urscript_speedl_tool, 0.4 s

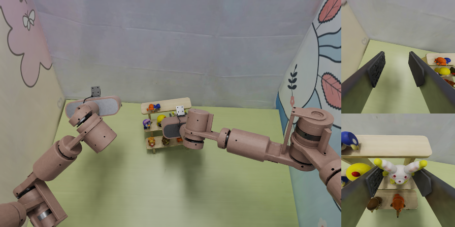R 29 925 556, -11 71 70, 99 0 15, 52. L -239 797 537, -8 77 64, 99 -1 14, 43. Camera 1062, 0 85 52, 100 0 0

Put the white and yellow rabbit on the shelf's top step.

speedl(in_tool([0.038, 0.017, -0.055, 0.00, 0.00, 0.00]), a=5) # right
rq_move(110) # right
speedl(in_tool([0.000, 0.000, 0.000, 0.00, 0.00, 0.00]), a=5) # left
rq_move(120) # left
